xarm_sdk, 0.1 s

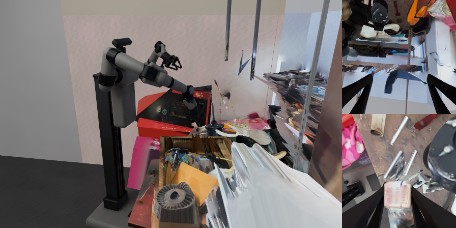R 448 101 122, 8 31 -95, 94 -34 -3, 40. L 274 253 450, 79 -1 -61, -1 100 -3, 89. Camera 831 -1383 745, -33 88 -34, 94 35 0
right.set_servo_cartesian([447.9, 101.3, 122.0, -177.9, -18.4, 69.4])
right.set_gripper_position(373)
left.set_servo_cartesian([274.1, 252.7, 450.3, -177.3, 52.4, -177.1])
left.set_gripper_position(845)

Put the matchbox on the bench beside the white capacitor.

right.set_servo_cartesian([446.8, 124.8, 113.2, -178.8, -18.0, 65.3])
right.set_gripper_position(331)
left.set_gripper_position(844)
